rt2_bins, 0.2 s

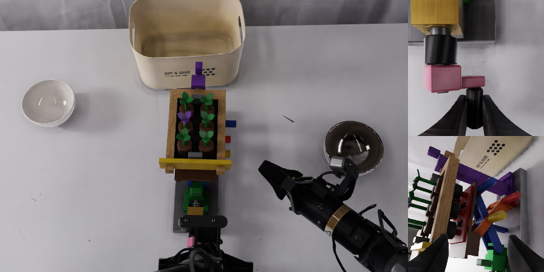R 325 -139 167, 72 64 -27, 8 -47 -88, 53. L 204 -15 40, 34 -3 -94, -8 -100 0, 13. Camera -3 -4 968, 45 -1 -89, -3 -100 0

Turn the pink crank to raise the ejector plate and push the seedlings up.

0 128 128 128 128 128 128 118 128 129 126 128 128 128 255
